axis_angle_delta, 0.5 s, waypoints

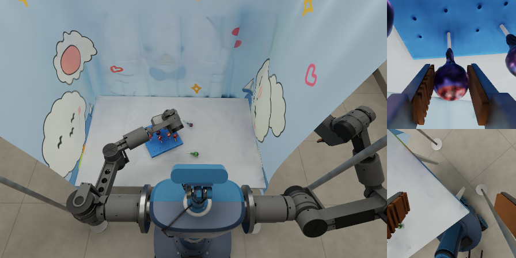R 300 -494 382, 30 1 -95, -67 -71 -22, 68. L 549 188 80, 40 23 -89, -42 91 5, 25. Camera -174 26 1229, 50 -2 -86, 0 -100 2

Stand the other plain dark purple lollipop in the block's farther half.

right position: 0.0 0.0 0.0
left position: 0.1 0.1 -0.4; rotation: 0.95 -0.32 0.02 0.2; gripper: 1.0
